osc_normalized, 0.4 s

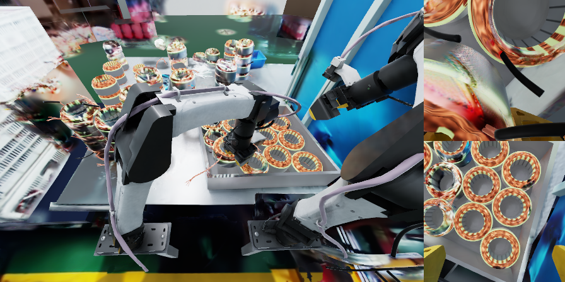R 276 -345 284, 42 21 -88, 42 -91 -1, 94. L 212 -93 123, -2 2 -100, -81 -59 0, 25. Camera -75 1 567, 64 -2 -77, -2 -100 1

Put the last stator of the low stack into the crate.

[0.000, 0.000, 0.000, 0.000, 0.000, 0.000, -1.00, -0.053, 0.207, -0.073, 0.012, 0.008, -0.002, 1.00]
